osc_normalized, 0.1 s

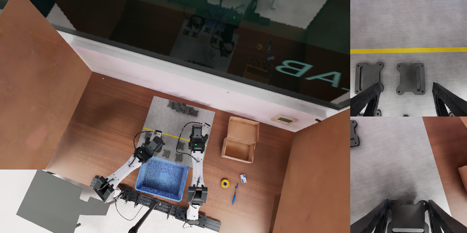R 520 -151 159, 52 -13 -85, -21 -98 2, 49. L 386 109 170, 55 4 -84, 3 -100 -2, 63. Camera 228 -86 1475, 25 10 -96, 31 -95 -1

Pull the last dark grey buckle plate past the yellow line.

[0.000, 0.103, -0.004, 0.002, -0.003, 0.009, 0.89, -0.003, 0.094, 0.049, -0.005, 0.008, -0.033, -0.37]
